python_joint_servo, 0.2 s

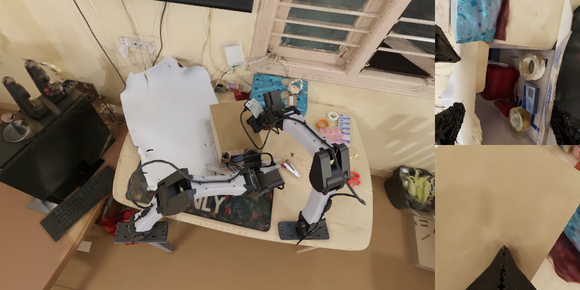R joints 20 107 88 -35 -17 -23, 440 -120 151, 42 46 -78, 74 -67 1, 0. L joints -76 125 99 -36 -53 21, 259 -123 128, 85 -8 -53, -53 -18 -83, 86. Camera -152 44 977, 50 -2 -87, -1 -100 2
right.servo_j([0.341, 1.864, 1.531, -0.617, -0.299, -0.407])
right.gripper.move(0.000)
left.servo_j([-1.320, 2.180, 1.735, -0.629, -0.930, 0.358])
left.gripper.move(0.086)

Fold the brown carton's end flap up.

right.servo_j([0.340, 1.883, 1.487, -0.630, -0.289, -0.405])
left.servo_j([-1.270, 2.148, 1.764, -0.636, -0.928, 0.352])
left.gripper.move(0.084)
